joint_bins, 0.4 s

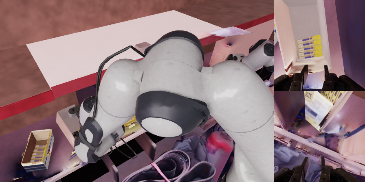R joints -89 31 64 -151 -138 163 81, 431 -294 153, 51 -1 -86, 31 -93 19, 29. L joints 57 40 -26 -124 28 182 14, 594 511 121, 45 -2 -89, -4 -100 0, 36. Camera -31 690 875, 62 -47 -63, -61 -80 0

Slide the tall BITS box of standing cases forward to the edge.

128 151 146 129 125 84 174 86 128 128 128 128 128 128 128 105
